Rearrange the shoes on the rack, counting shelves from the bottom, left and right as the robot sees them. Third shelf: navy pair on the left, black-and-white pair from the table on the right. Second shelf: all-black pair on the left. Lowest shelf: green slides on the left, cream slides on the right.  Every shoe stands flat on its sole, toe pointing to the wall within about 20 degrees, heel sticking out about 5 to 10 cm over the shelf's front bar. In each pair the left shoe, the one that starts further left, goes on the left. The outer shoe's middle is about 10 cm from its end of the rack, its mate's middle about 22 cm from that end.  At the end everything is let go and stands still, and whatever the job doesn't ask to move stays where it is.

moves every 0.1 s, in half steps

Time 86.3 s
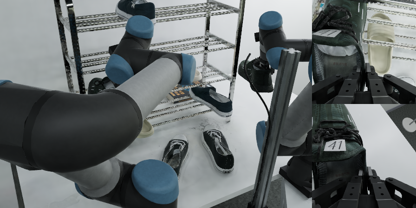C529 R618632550529584546596474486005 L474627494482589542584492553006

L439514590502516502494
L450512563502510502494
L473506530
L492498510
L500496502
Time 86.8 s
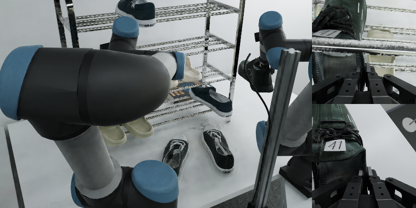C529 R618632550529584546596474486005 L467629504484588544587492548006

L500496502
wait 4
L498504502500502502494
L498508502499504504494
L500508502499502504526
L500506500498500502526
L500504500500500500526
L500504498500500500514
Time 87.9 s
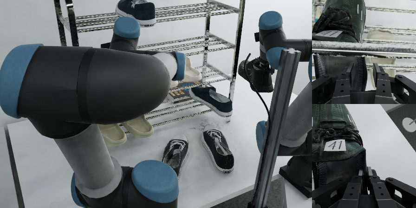C529 R618632550529584546596474486005 L466630505483588544588494547031

L502504500
L502504498
hold
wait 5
L505468487
L510434471
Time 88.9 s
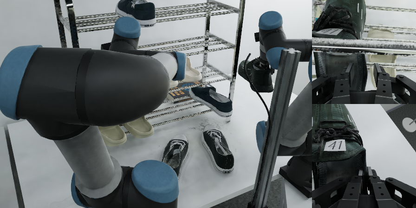C529 R618632550529584546596474486005 L467628503482588544588494547032

L517404462
L516402460
L509436476
L504470491
L500496502
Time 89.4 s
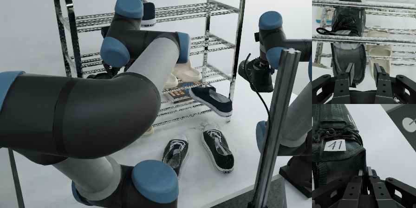C529 R618632550529584546596474486005 L469614497482588544588494547032

L500496502
L500496502
L500496502
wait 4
L501472504504502501500
L504398511516506507500
L506302511529510512500
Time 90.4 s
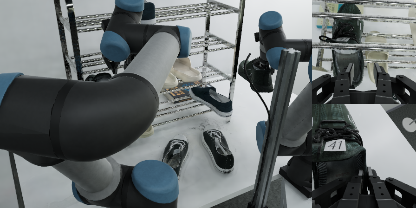C529 R618632550529584546596474486005 L470603499481585549589493545032

L503228493540514516500
L493212467544512514500
L485246448541510510500
L484328452528506507500
L491420473513504503500
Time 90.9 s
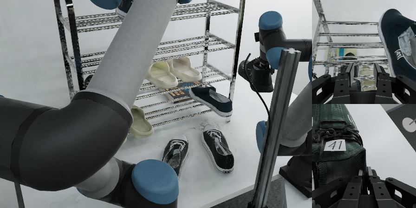C529 R618632550529584546596474486005 L468551492479566572593490536032

L496480491
hold
hold
hold
L517496511497500496500
L555490540488502492500
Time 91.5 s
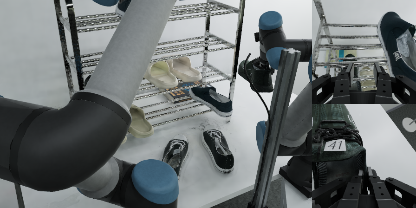C529 R618632550529584546596474486005 L469549492480567572593490535032

L605484575474504485500
L640486594466506482500
L640492588466504484500
L606500560476502491500
L553502528489500496500
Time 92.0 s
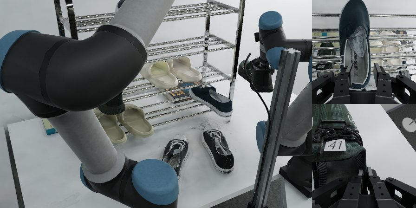C529 R618632550529584546596474486005 L495547508489582557593488535032

L516502509
hold
hold
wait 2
L501512506500500500494
L498522513500500500494
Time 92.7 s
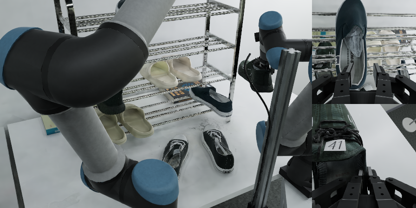C529 R618632550529584546596474486005 L496548510490582556593487535029

L498530519498500500495
L498528519
L498528519
L499524515
L497522513
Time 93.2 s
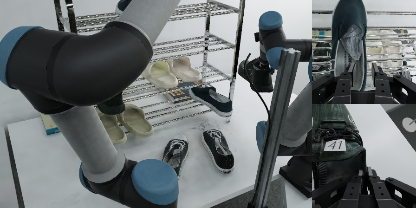C529 R618632550529584546596474486005 L495553513490582556593488536026

L498522513
L497522513
L498520513
L498518511
L498518511
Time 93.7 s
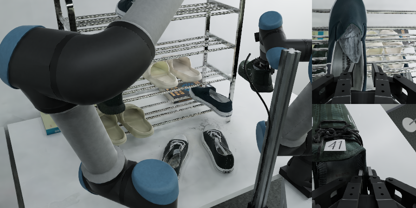C529 R618632550529584546596474486005 L495557516490582556593488536026

L498516511
L498516509
L498514509
L497514507
L497512507
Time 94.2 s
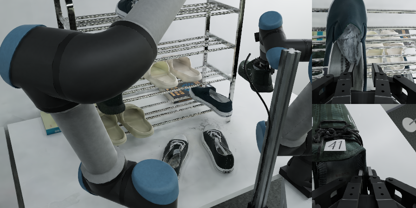C529 R618632550529584546596474486005 L495559518490582556593488536026

L499512504
L499508504500500498474
L500504502500500498474
L498504500500500500476
L500502500500500500491
